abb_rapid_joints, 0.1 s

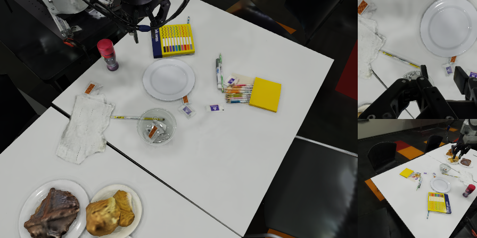R joints -13 1 5 -127 0 128 21, 520 -71 270, -2 0 -100, 49 87 -1, 42. Camera 900 -372 716, -30 35 -89, 75 66 0
MoveAbsJ [-12.5,0.9,4.6,-127.2,-0.1,127.8,20.6], vmax, fine, tool0;
g_MoveTo 41.9;

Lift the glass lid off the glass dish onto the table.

MoveAbsJ [-14.7,16.3,2.4,-113.7,-1.0,130.3,19.7], vmax, fine, tool0;
g_MoveTo 41.8;
